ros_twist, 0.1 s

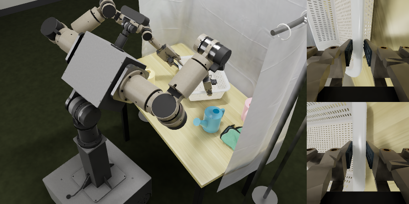R 661 -307 95, 39 0 -92, -60 -76 -25, 21. L 723 -26 97, 51 -41 -76, -59 47 -65, 20. Base. Camera -480 -984 1349, 49 49 -72, 70 -71 0

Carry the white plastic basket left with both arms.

right_twist: {linear: {x: -0.001, y: 0.000, z: 0.038}, angular: {x: -0.02, y: 0.00, z: 0.02}}
right_gripper: {position: 0.014}
left_twist: {linear: {x: -0.006, y: 0.000, z: 0.033}, angular: {x: 0.00, y: 0.00, z: 0.00}}
left_gripper: {position: 0.013}
cmd_vel: {linear: {x: 0.000, y: 0.000}, angular: {z: 0.00}}
